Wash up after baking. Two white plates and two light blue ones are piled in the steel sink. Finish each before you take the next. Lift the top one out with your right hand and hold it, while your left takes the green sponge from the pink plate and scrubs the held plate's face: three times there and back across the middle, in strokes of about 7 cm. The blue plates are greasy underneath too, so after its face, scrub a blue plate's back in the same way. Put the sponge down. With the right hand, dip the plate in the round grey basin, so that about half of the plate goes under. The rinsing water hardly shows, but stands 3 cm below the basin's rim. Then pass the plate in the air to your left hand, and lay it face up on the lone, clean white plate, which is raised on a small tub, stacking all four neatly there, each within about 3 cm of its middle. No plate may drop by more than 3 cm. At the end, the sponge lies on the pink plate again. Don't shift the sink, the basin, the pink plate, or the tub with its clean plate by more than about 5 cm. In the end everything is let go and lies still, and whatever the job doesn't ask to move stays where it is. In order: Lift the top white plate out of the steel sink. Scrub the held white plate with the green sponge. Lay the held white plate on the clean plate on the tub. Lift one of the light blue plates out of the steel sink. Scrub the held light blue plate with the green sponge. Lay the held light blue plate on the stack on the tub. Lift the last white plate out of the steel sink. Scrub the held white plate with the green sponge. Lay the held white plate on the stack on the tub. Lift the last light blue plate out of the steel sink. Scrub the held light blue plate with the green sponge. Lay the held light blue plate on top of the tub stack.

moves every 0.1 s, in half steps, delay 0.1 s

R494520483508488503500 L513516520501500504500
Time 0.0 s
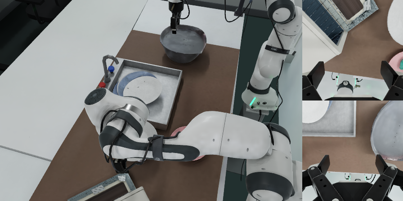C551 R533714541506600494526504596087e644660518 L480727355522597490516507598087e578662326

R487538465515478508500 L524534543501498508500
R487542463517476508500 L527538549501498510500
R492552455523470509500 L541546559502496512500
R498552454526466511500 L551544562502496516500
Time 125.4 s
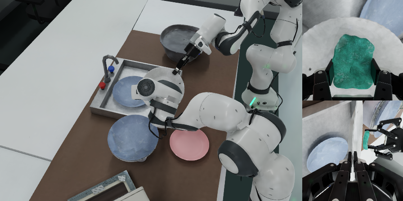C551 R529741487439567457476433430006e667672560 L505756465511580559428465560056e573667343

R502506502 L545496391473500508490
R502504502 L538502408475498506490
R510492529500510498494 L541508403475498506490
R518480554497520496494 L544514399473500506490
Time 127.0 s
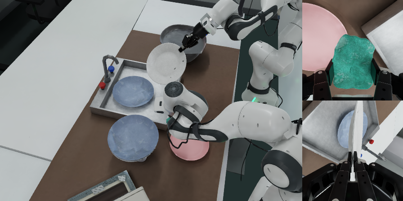C551 R538728518433571479446434448006e695677553 L530766430510596527438485577056e597660329

R531474562491530491494 L549568443474500514490
R525478547493522495494 L536554455480500515490
R525478551493524495494 L538556456478500515490
R526480553491526493494 L538560454478500517490
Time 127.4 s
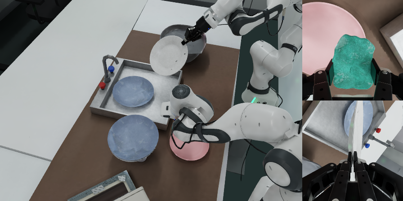C551 R542724528433573487437435457006e702679550 L537775425509598518440491580056e599660329

R529478563491530491494 L544568452476502517490
R522482545493524493494 L533554461480500517490
R525482549491524493494 L531556463482502515490
R528486553491528493494e521504477 L528560466482502515490
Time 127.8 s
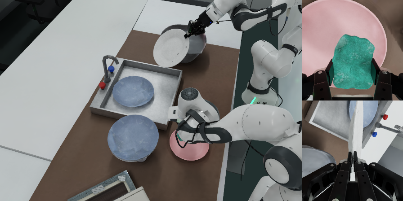C551 R546721538434575495430436468006e707680546 L544783420507599509442497581056e600660330

R531486560489530491494 L528568468482502515490
R534488568491532491494 L519572477488500512490
R537492574491534493494 L511572488491500509490
R536496570493534493494 L501568494495500507490
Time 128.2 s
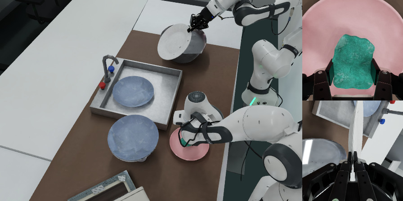C551 R551720549437577503424438482006e710681542 L548790416503600502443500582056e600660331

R538506571493534493494 L496552499495498507490
R540512571493534491494 L496536501497498506490
R538516571493534491494 L494522501497498506490
R538522571493534491494 L494512501497500506490
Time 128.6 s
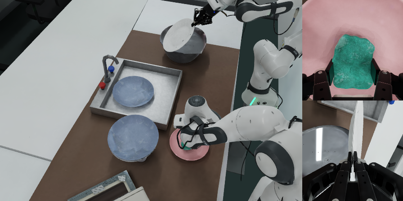C551 R558720562441580511419441498006e714682535 L549797415504600501443501582056e596660333

R538526571495534491494 L492510501497500508490
R536530568495532493494 L492508501497500508490
R523526549495524493494 L494508501499498506490
R516528542495520495494 L498508500498498502526
